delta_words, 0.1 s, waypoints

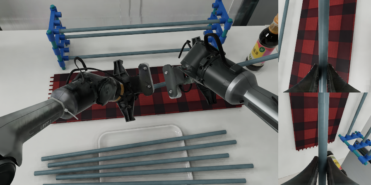R 180 516 391, 30 81 50, -22 -45 87, 12. L -6 595 385, 37 80 48, 21 43 -87, 12. Camera 717, 1 84 54, 100 -1 0

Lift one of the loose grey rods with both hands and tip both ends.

R right 2 up 1 near 3 cw 1 tipright 1 close 12 L right 4 up 3 tipaway 1 tipright 1 close 12
